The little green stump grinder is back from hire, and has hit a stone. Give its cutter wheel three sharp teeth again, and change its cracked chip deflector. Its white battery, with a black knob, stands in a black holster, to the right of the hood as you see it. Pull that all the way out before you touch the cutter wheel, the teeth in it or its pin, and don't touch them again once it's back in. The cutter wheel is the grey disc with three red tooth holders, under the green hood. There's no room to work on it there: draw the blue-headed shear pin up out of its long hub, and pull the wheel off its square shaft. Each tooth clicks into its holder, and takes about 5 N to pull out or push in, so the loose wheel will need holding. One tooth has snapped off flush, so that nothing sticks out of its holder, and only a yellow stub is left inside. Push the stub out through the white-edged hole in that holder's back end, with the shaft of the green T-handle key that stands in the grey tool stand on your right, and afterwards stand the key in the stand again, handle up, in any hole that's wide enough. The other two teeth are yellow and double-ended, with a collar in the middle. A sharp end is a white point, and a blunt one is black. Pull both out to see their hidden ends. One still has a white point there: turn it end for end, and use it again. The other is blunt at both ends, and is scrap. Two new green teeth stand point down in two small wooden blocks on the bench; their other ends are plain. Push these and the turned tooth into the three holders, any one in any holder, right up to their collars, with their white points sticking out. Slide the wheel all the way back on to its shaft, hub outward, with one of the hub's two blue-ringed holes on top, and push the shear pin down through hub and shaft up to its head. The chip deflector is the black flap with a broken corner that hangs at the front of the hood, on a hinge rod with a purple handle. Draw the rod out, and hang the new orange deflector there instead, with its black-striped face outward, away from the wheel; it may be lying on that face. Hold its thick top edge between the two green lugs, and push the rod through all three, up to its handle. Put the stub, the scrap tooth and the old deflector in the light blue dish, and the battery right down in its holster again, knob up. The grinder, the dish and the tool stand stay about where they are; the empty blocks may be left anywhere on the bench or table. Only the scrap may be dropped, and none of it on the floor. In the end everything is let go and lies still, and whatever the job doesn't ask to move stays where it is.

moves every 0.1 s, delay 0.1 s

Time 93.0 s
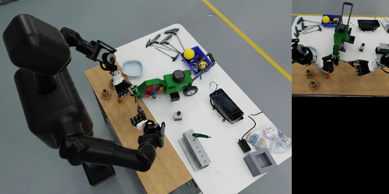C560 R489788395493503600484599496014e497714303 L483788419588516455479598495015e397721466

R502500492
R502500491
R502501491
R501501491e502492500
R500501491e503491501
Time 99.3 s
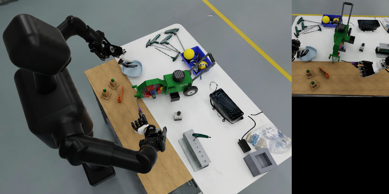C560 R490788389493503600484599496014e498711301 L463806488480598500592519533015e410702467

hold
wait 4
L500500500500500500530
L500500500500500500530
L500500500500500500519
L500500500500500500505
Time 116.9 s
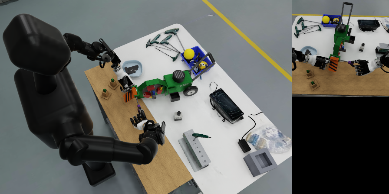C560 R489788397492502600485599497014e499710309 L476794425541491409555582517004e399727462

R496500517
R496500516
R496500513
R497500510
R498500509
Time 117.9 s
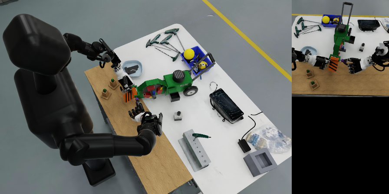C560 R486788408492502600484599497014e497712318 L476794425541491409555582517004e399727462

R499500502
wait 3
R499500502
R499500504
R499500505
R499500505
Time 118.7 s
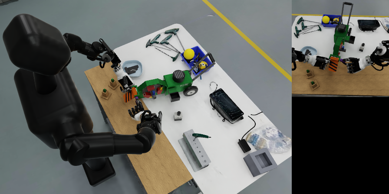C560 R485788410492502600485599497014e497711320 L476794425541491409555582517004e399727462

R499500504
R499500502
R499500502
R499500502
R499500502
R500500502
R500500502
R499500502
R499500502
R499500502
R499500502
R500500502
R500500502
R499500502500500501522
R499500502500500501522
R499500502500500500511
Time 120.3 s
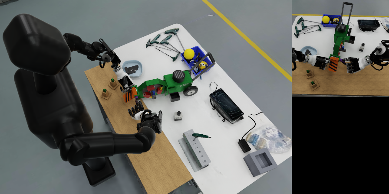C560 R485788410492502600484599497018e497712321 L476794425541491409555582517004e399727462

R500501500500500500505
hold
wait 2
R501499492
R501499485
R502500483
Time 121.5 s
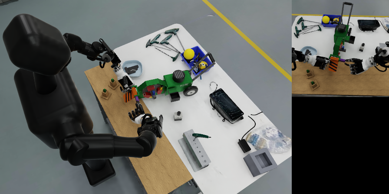C560 R486788404492501600484599497024e498710316 L476794425540491409555582517004e399727462

R501501491
R500501491
R500501493e501494500
R500501496e501495502
hold
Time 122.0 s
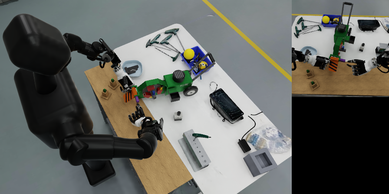C560 R486788400492502600484599497024e499709314 L476794425540491409555582517004e399727462

hold
hold
L500500500500500500522
L500500500500500500522
L500501500500500500513
L500503504
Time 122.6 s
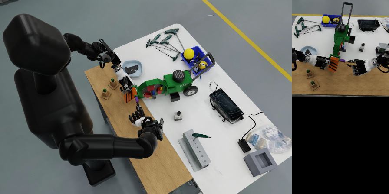C560 R486788400492502600484599497024e499708314 L477793424540490409556582515015e399727462

L499502503
L499502502
L499501502
R508500496501498492500 L495501509
R515500492502497484500 L491500516
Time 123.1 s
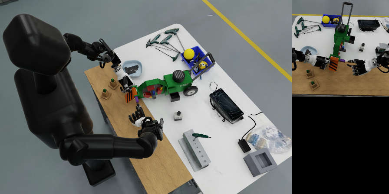C560 R487788400491502600486599497024e499708314 L476793425540490409556582516016e399727462

R520499491502497482500 L488501522
R519499492501497482500 L488501522
R518499494501497482500 L492501514
R517499494502497482500 L497501505
R516500496502497482500
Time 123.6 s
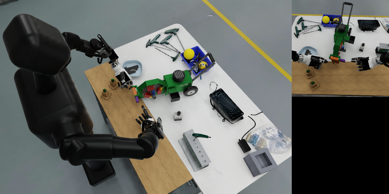C560 R495788397485502599519598501024e500703312 L472793432540491409556582516016e397725464

R515500497501497482500
R514500500501497482500
R514500501502497482500e500501497
R511500502502496482500e500503497
R511500503502497483500
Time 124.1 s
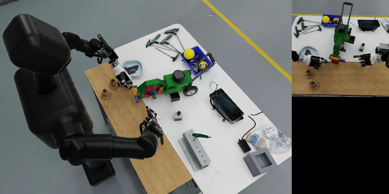C560 R503788396480504598550586506024e500701312 L472793432540491409556582516016e397725464

R510500505502497483500
R508501506501497483500
R507501508501497483500
R507501510502496482500
R506501511502496482500
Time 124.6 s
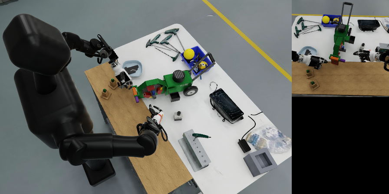C560 R508787400476508597574566513024e500703315 L472793432540491409555582516016e397725464

R506503511501497482500
R505502513501497482500
R504502515501497482500
R503502516502497484500
R502502515501497486500e495516507
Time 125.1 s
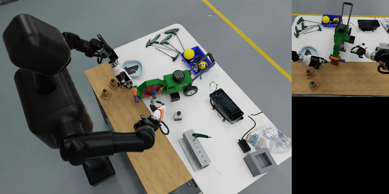C560 R511787407474513596591538519024e498707321 L472793432540491409555582516016e397725464

R502502511501498489500e496513504
R502501509501500492500
R501502507500499493500
R501502506500499494500
R502501505501499495500
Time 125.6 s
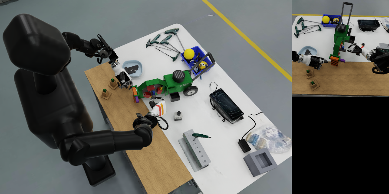C560 R511787413473516595595521523024e496712325 L472793432540491409555582516016e397725464

R501501505501499495500
R502502505500500495500
R501502505500500495500e497509498
R501501502e499508495
R503501498
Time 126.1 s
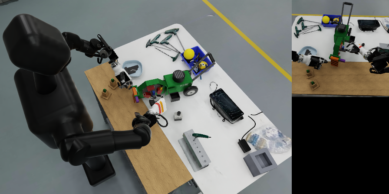C560 R511788416472517595596513526024e495715326 L472793432540491409555582516016e397725464

R503500498
hold
hold
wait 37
R499501506
R498502510
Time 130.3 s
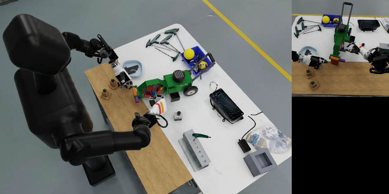C560 R511788415474518595596513524024e494716326 L472793432540491409555582516017e397725464

R497502512500499500500
R498501507
R498501506
R499501507
R498501508e497506500
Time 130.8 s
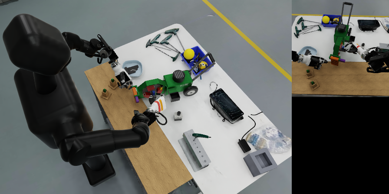C560 R510789420473518595596513525024e493717329 L472793432540491409555582516017e397725464

R498501508e497507499
R499502506500500501500
R500501504
R500500502
hold
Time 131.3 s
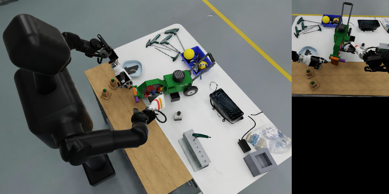C560 R510789422472518594596513526025e492719329 L472793432540491409555582516017e397725464

R500499501500499500473
R500499501500499500473
R501499501500500499493
R500500500500500499493
R500500500500500500493
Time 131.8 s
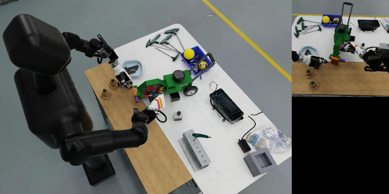C560 R509789422472518594596513526013e492718329 L472793432540491409555582516017e397725464

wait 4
R500488500
R500476500
R502470497500500499493
R503471493499499499493
R507486480495498497493
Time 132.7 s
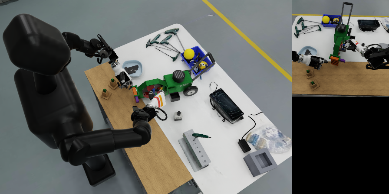C560 R510781421472518594596513526013e495712327 L472793432540491409555582516017e397725464

R511500469493497495493
R512508464491498495493
R506504479495499497493
R506503480495498497493
R507506472493497496493
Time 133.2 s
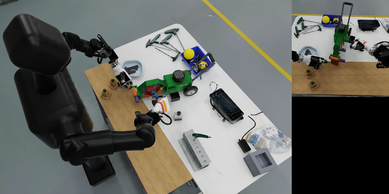C560 R514780409470530590595509529013e499703321 L472793432540491409555582516017e397725464

R511508465491497495493e504490482
R506505480495498497493e502495487
R507506479495499497493
R506509471492497496493
R510509465490497495493
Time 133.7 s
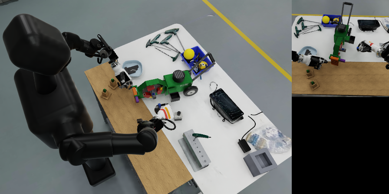C560 R518784396468543584594506533013e500699316 L472793432540491409555582516017e397725464

R506504480494499497493
R505505480494498497493
R506508472492497495493e501494487
R509509464490497494493e501494484
R505506478494499497493
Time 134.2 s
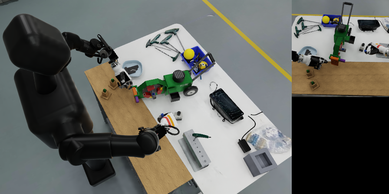C560 R522787382468558575593503537013e500694312 L472793432540491409555582516017e397725464

R505506479494499497493
R506508473491497495493
R509510465489497494493
R508509467490496494493e500497487
R507510466489496494493e500498485
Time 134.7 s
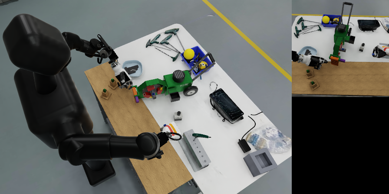C560 R525792368471571564591500541013e500691309 L472793432540491409555582516017e397725464

R506511468490498495493
R505511468490497495493
R506511467489496494493
R505509471490497494493
R504511471489497494493
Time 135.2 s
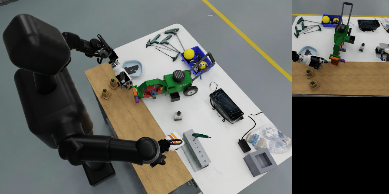C560 R529797351476585547588499548013e500691304 L472793432540491409555582516017e397725464

R504512469488497494493
R503510474491497495493
R502511474490497494493e499506491
R503513469487496493493
R501510477491498496493
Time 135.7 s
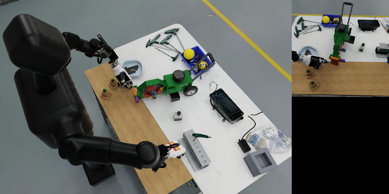C560 R531802337484595527584499554013e500693301 L472793432540491409555582516017e397725464

R500511478490497495493
R501514473487495492493e500512498
R499517469485495492493e499516498
R499517469485496492493
R498518480489496494493
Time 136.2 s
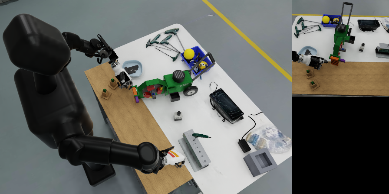C560 R533808323496600504580501560013e500698301 L472793432540491409555582516017e397725464

R497519489494497497493
R497518496e496519487
R498517497e495518481
R499512495
R498508498
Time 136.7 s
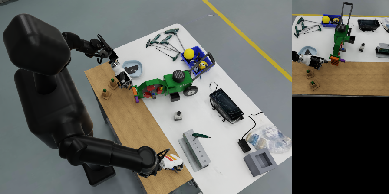C560 R532816319501600496578502563013e499706300 L472793432540491409555582516017e397725464

R498504501
R499502501e498502492
R499501500500500501522e498502491
R499501498500501500522
R499500499500501500513
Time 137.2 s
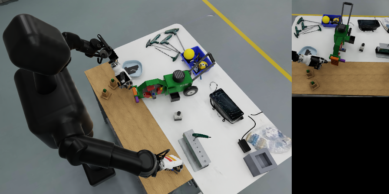C560 R532817319500600496578502563017e498708298 L472793432540491409555582516017e397725464

R499501501500500500505
hold
hold
hold
R500490500
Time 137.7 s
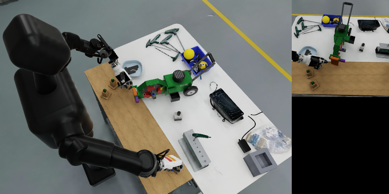C560 R532818319500600496578502563023e498707297 L472793432540491409555582516017e397725464

R500480500
R501474501e499478480
R502474501e497480476
R502483500
R502494500
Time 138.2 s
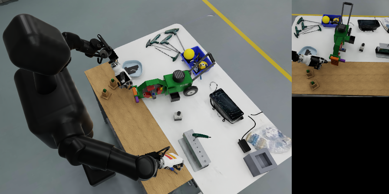C560 R532808319500600495578503563023e498700292 L472793432540491409555582516017e397725464

hold
hold
R498498511504506505500
R495497521507512510500
R494495527508513511500
R494495527508512511500
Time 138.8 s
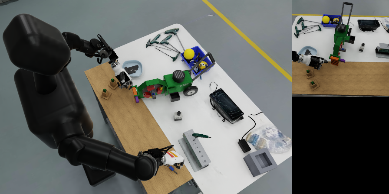C560 R530807323491600502585507553023e498699291 L472793432540491409555582516017e397725464

R494495527509512511505
R495495527509513510505
R496496526508513510500
R495496526508512511500
R495496526508513511500
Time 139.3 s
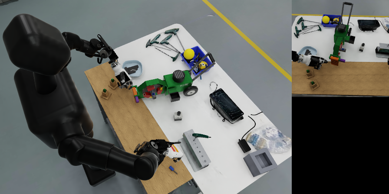C560 R527806336473594521592519533025e498698292 L472793432540491409555582516017e397725464

R495496525508513511500
R494497525508513511505
R494497524508513511505
R494497524508513511505
R494498524508513511500e502502510
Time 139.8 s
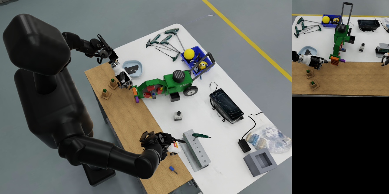C560 R523803350462581545592537512027e499700295 L472793432540491409555582516017e397725464

R494498524508513511500e502502511
R495496524507513510500
R495496525508513510500
R493498524508513511500
R493499523508513511505
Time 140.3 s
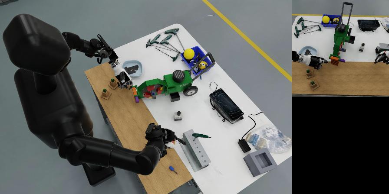C560 R520802363461565565584554497027e499703299 L472793432540491409555582516017e397725464

R493498524508513511505
R493498523507513512500e501505510
R493499523507513512500e501505511
R495498524507513510500
R494497525508514511500
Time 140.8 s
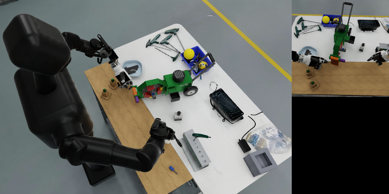C560 R517800374466548581570570487029e499707302 L472793432540491409555582516017e397725464

R493498523508514512505
R493499522508513511505
R493499523508513511505
R493499524507514511500e498509509
R493499523507514511500e498509509
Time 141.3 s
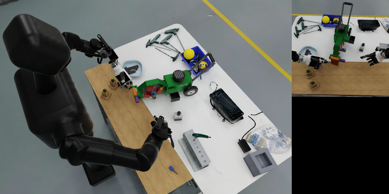C560 R513798387480529593550585484031e497713304 L472793432540491409555582516017e397725464

R493499523507512511500
R493499523508513512500
R493499523508514512500
R492499523507514511505
R492499524508514511505
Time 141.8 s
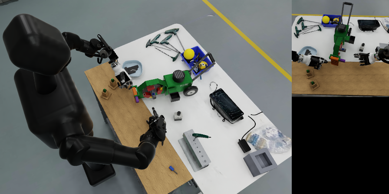C560 R510797399499513599527595487031e495719307 L472793432540491409555582516017e397725464

R492499522507512511500
R493500517506510509500
R495500514505508507500
R497501507502505504500
R498501506501504503500
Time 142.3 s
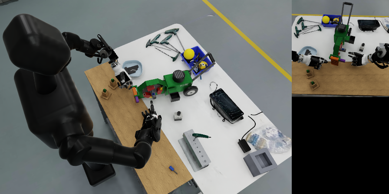C560 R507796408516504599511599495033e492726310 L472793432540491409555582516017e397725464

R497500508502504504500
R496500508503504504500
R498500507502505504500
R498500506502504504500
R497500507502504504500
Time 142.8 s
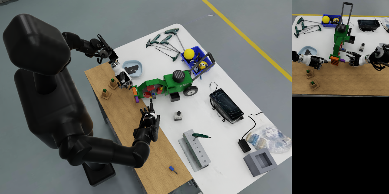C560 R506795412523501597504600498033e490729311 L472793432540491409555582516017e397725464

R498501505502503503500
R498501503
hold
hold
hold
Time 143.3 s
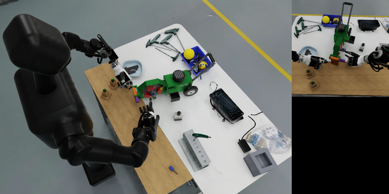C560 R506795413526500597501600500033e489730312 L472793432540491409555582516017e397725464

R504500504
R508500508
R508499510
R504498507
R503498505
R504499505
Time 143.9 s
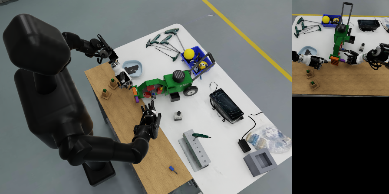C560 R508796416527500596501600500033e489730316 L472793432540491409555582516017e397725464

R505499507
R505499507
R505498507
R503499504
R500499502
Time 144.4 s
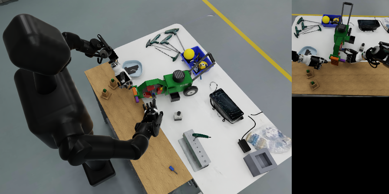C560 R511796419527500596501600500033e489730319 L472793432540491409555582516017e397725464

hold
R500499501500500499464
R500499501500500499464
R499500500500500500483
R499500500500500500483
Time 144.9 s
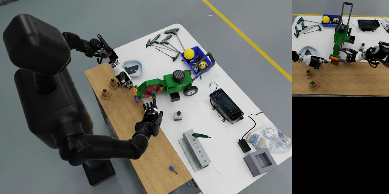C560 R511796419527500596501600500023e489730319 L472793432540491409555582516018e397725464

R499500500500500500483
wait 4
R503500489
R506500477
R508500470
R508500469
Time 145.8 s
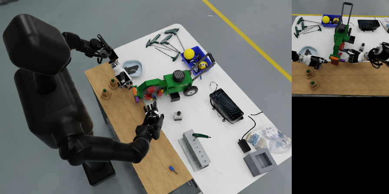C560 R512795413527500596501600500023e490729314 L472793432540491409555582516018e397725464

R508500469499499499490
R507499470499498498490
R505496473499493493490
R504494475498489488490
R504492480497488486490
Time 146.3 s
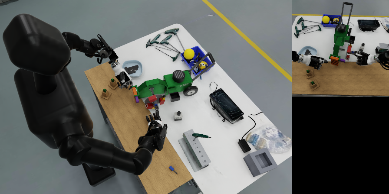C560 R515795399520500598508600499023e492725303 L472793432540491409555582516018e397725464

R503491484497488485490
R502491486498487485490
R501492487498487486490
R501492488497488486490
R500492489497487485490
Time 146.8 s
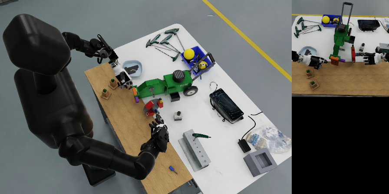C560 R514792391496503600534594498023e495718297 L472793432540491409555582516018e397725464

R499493490498487485490
R499494490498487486490
R498495490498487486490
R499494491498488485490
R498495492497488486490
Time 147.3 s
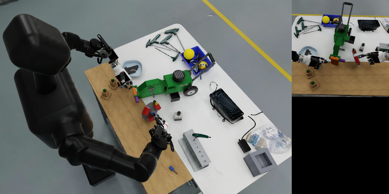C560 R512790385474512596557582505023e496712294 L472793432540491409555582516018e397725464

R498496493497487486490
R498496494497487485490
R497497494498488486490
R496497495498488486490e500494496
R496498495497487486490
